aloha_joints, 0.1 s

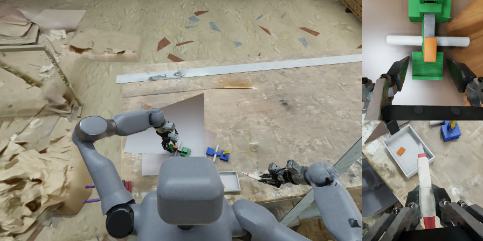R joints -3 -42 -40 120 51 -7 -68, 222 -397 151, 22 45 -86, 90 -45 0, 20. L joints 130 62 -80 -89 -52 11 52, 459 58 20, -12 -32 -94, -94 35 1, 59. Camera -113 31 1141, 57 -2 -82, 0 -100 2
[2.274, 1.081, -1.394, -1.560, -0.914, 0.190, 0.902, 0.66, -0.049, -0.733, -0.694, 2.099, 0.887, -0.116, -1.179, 0.23]

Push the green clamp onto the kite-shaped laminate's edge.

[2.274, 1.081, -1.394, -1.560, -0.914, 0.190, 0.902, 0.18, -0.049, -0.733, -0.694, 2.099, 0.887, -0.116, -1.179, 0.00]
